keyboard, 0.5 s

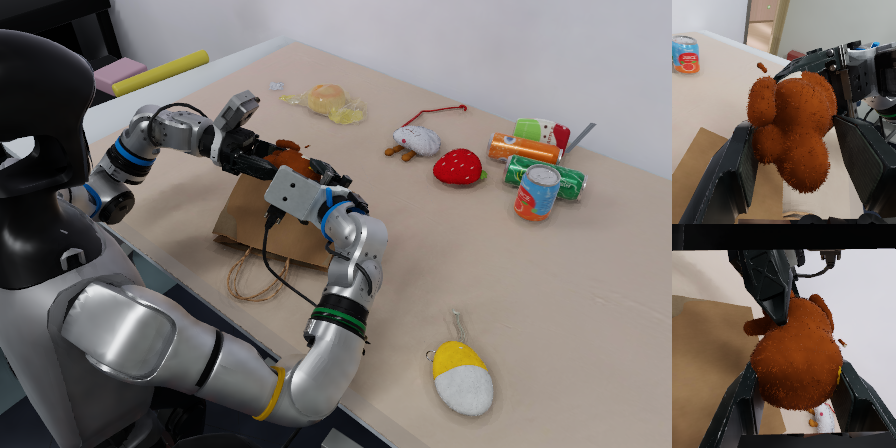R -45 467 597, -42 12 90, 50 -79 34, 40. L -75 459 605, 92 10 -38, -34 -28 -90, 48. Camera 640, 0 69 73, 100 0 0

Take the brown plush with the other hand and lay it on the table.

R> a1 z42 L> x43
